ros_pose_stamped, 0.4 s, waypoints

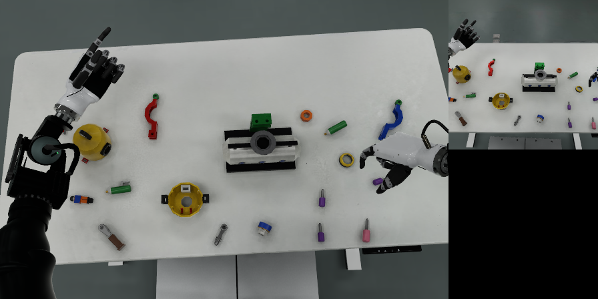R 355 -287 125, -42 50 -76, 89 37 -24, 54, tips -42 114 191, -42 184 204, -49 122 151, -69 128 142, -89 134 133. L 608 266 259, 52 -45 73, 83 6 -55, 103, tips 35 64 194, 36 194 203, 44 111 155, 65 115 148, 87 119 142. Camera 158 27 959, 30 0 -95, 0 -100 0
right_pose: {position: {x: 0.3553, y: -0.2866, z: 0.1253}, orientation: {x: -0.553, y: -0.757, z: -0.086, w: 0.339}}
right_gripper: {position: 0.0545}
right_thumb: {thumb_x: -0.0424, thumb_y: 0.1143, thumb_z: 0.1905}
right_index: {index_x: -0.0419, index_y: 0.1844, index_z: 0.2040}
right_middle: {middle_x: -0.0492, middle_y: 0.1218, middle_z: 0.1514}
right_ring: {ring_x: -0.0689, ring_y: 0.1280, ring_z: 0.1416}
right_little: {little_x: -0.0887, little_y: 0.1344, little_z: 0.1327}
left_pose: {position: {x: 0.6084, y: 0.2664, z: 0.2591}, orientation: {x: -0.041, y: 0.365, z: -0.683, w: 0.631}}
left_gripper: {position: 0.1030}
left_thumb: {thumb_x: 0.0351, thumb_y: 0.0641, thumb_z: 0.1939}
left_index: {index_x: 0.0363, index_y: 0.1938, index_z: 0.2032}
left_middle: {middle_x: 0.0438, middle_y: 0.1114, middle_z: 0.1549}
left_ring: {ring_x: 0.0655, ring_y: 0.1153, ring_z: 0.1484}
left_little: {little_x: 0.0870, little_y: 0.1186, little_z: 0.1422}

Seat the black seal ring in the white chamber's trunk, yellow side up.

right_pose: {position: {x: 0.4314, y: -0.2865, z: 0.0370}, orientation: {x: -0.547, y: -0.818, z: -0.094, w: 0.152}}
right_gripper: {position: 0.0553}
